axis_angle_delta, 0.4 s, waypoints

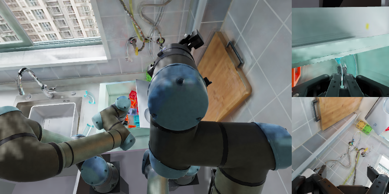R 200 -124 921, 84 -18 -51, -18 79 -58, 88. L 290 150 238, 6 28 -96, 18 94 29, 5. Camera -171 -22 1266, 54 -3 -84, -9 -100 -2

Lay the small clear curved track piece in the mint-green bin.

right position: 0.0 0.0 0.0
left position: -0.1 -0.2 0.7; rotation: -0.10 -0.54 -0.84 0.1; gripper: 2.0
